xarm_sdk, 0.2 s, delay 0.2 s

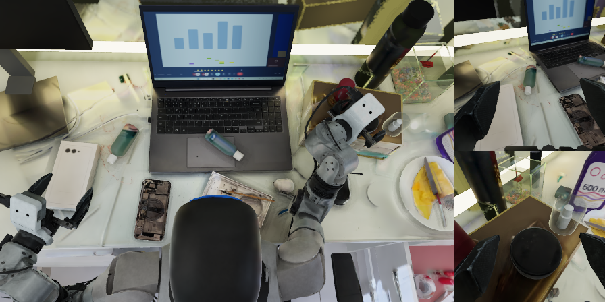R 329 -343 150, 49 -78 -38, -84 -54 1, 82. L 164 285 183, 90 -35 -25, -36 -93 1, 82. Camera -8 10 839, 35 -4 -94, -2 -100 4
right.set_servo_cartesian([329.0, -342.6, 149.8, 178.2, -67.6, -55.7])
right.set_gripper_position(850)
left.set_servo_cartesian([164.2, 285.0, 182.8, 177.2, -75.4, -18.4])
left.set_gripper_position(850)

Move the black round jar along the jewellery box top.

right.set_servo_cartesian([335.7, -348.5, 122.5, 179.9, -67.3, -57.1])
right.set_gripper_position(778)
